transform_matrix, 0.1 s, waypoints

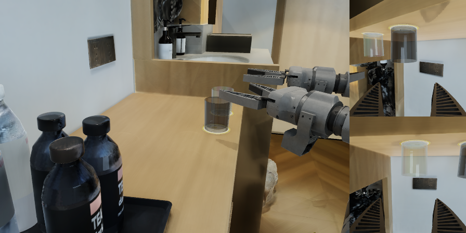R 413 -195 131, 97 25 4, -25 97 0, 101. L 362 15 131, 95 -31 3, 31 95 0, 101. Camera 93 707 316, 52 -79 -33, -83 -56 0
right matrix: 0.036 -0.249 0.968 0.413 0.014 0.968 0.249 -0.195 -0.999 0.004 0.038 0.131; gripper: 0.101
left matrix: 0.033 0.315 0.949 0.362 -0.006 0.949 -0.315 0.015 -0.999 0.004 0.033 0.131; gripper: 0.101

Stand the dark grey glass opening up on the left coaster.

right matrix: 0.032 -0.253 0.967 0.413 0.021 0.967 0.252 -0.195 -0.999 0.012 0.036 0.131; gripper: 0.102
left matrix: 0.019 0.316 0.948 0.351 0.000 0.949 -0.316 0.021 -1.000 0.006 0.019 0.134; gripper: 0.102
